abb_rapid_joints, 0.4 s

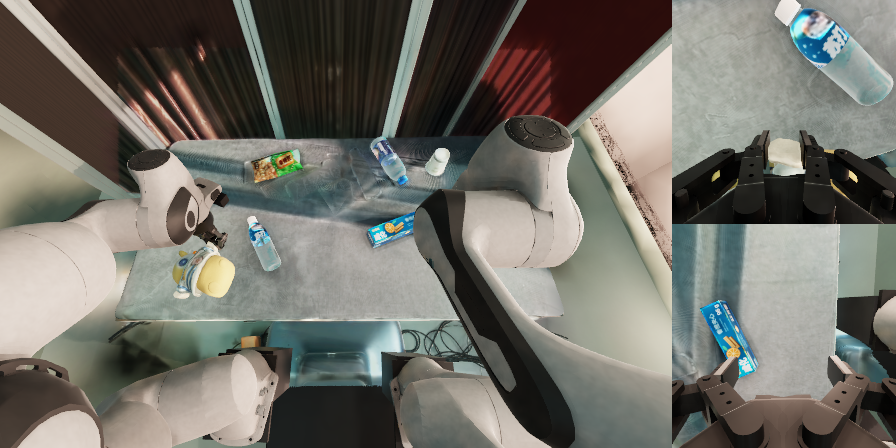R joints 1 -41 1 -155 -1 113 46, 327 -245 298, -1 -3 -100, -100 -1 1, 85. L joints 19 -14 -5 -156 5 135 -14, 350 349 155, -13 5 -99, -36 -93 0, 29. Camera 108 -22 864, 40 3 -92, 3 -100 -2
T_ROB_R: MoveAbsJ [0.9,-40.6,0.9,-154.5,-0.8,113.1,46.0], vmax, fine, tool0;
T_ROB_R: g_MoveTo 84.9;
T_ROB_L: MoveAbsJ [18.7,-14.0,-5.3,-155.8,5.2,134.9,-13.9], vmax, fine, tool0;
T_ROB_L: g_MoveTo 28.7;

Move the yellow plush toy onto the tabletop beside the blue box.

T_ROB_L: MoveAbsJ [19.4,-14.1,-5.8,-155.1,5.0,134.1,-13.2], vmax, fine, tool0;
T_ROB_L: g_MoveTo 0.0;
